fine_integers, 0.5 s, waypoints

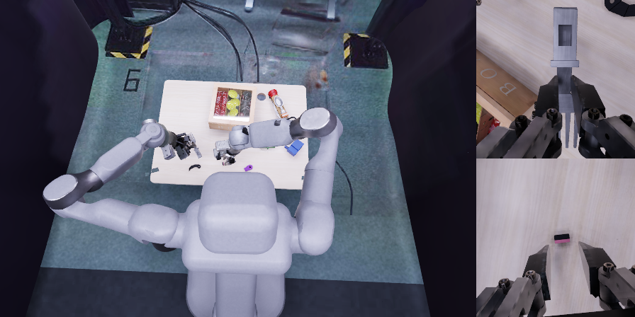R 367 79 30, -7 25 -97, 96 28 0, 29. L 412 225 120, 19 -40 -89, -34 83 -45, 13. Camera -40 0 1374, 30 1 -95, 4 -100 0
36730,7894,2952,-17600,-23353,-2302,2947,41181,22521,11976,-5788,28978,-6772,1252

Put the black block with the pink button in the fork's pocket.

36599,8341,1282,-17596,-23367,-2288,2938,41197,22518,11979,-5795,28964,-6782,0
